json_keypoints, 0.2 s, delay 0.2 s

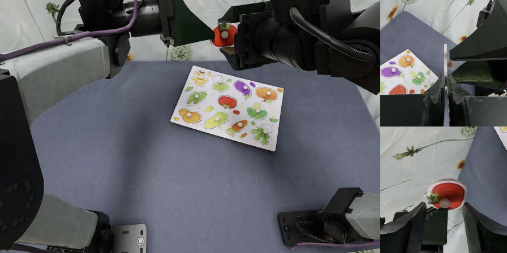R 327 -31 275, 83 15 -54, -54 -10 -84, 47. L 340 5 272, 17 -99 -1, -83 -14 54, 3. Camera -25 77 565, 48 -7 -88, -8 -100 4
{"right": {"points": [227.5, -48.7, 340.8, 344.4, -27.4, 303.5, 308.7, -34.1, 247.5]}, "left": {"points": [320.3, 123.0, 272.9, 330.8, 3.0, 278.1, 349.5, 6.2, 265.9]}}

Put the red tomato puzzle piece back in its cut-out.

{"right": {"points": [210.1, -84.4, 355.4, 327.4, -64.8, 318.3, 291.6, -71.6, 262.0]}, "left": {"points": [320.2, 122.9, 272.9, 331.9, 3.2, 277.4, 348.4, 6.1, 266.6]}}
